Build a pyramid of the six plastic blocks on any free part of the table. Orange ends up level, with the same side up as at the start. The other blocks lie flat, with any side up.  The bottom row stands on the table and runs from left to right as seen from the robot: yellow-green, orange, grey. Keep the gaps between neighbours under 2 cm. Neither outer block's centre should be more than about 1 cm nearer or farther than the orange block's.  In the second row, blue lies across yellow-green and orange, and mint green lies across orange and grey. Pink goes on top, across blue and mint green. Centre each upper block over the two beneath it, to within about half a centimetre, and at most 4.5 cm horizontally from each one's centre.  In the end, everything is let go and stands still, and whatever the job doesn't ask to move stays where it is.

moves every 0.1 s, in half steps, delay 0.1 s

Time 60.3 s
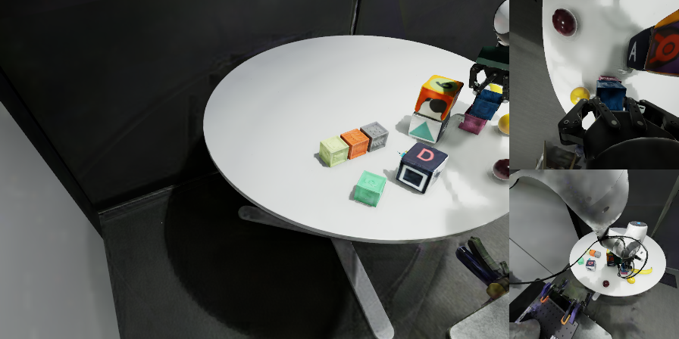C546 R646643438500600500423500564048e647500350

hold
hold
hold
hold
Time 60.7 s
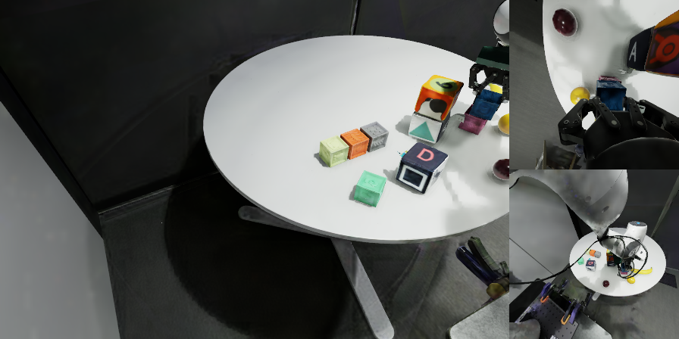C546 R646643437500600500423500563048e647499350

R500478497
R500456497
R502416499
R500380497
R499354496
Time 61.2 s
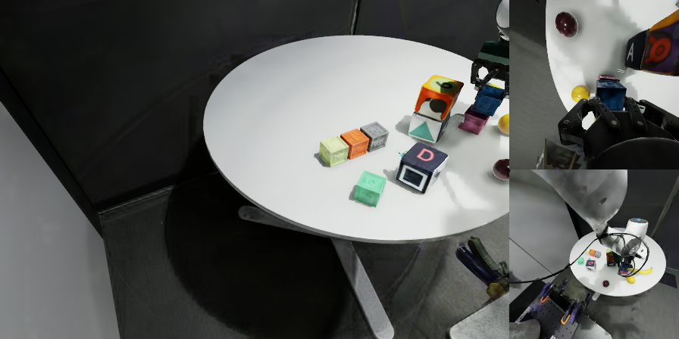C546 R646636438501600501422500563048e646495347

R497340492
R474344484498504501490
R449354477498508504490
R426388472498512504490
